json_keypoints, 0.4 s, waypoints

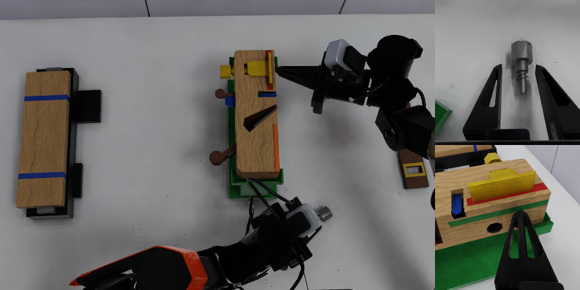R 452 -60 143, 30 94 -16, 95 -30 0, 0. L 214 -114 26, 43 -74 -51, -87 -50 0, 32. Camera 75 57 913, 30 0 -95, -2 -100 0
{"right": {"points": [415.5, -172.8, 161.8, 442.0, -56.9, 142.7, 461.1, -63.0, 142.7]}, "left": {"points": [162.0, -25.2, 88.1, 191.0, -127.3, 26.4, 236.1, -101.3, 26.5]}}

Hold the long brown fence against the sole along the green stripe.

{"right": {"points": [415.9, -173.1, 161.8, 442.0, -57.1, 142.7, 461.1, -63.1, 142.6]}, "left": {"points": [155.0, -14.0, 97.3, 183.2, -117.0, 36.6, 228.6, -91.3, 36.5]}}
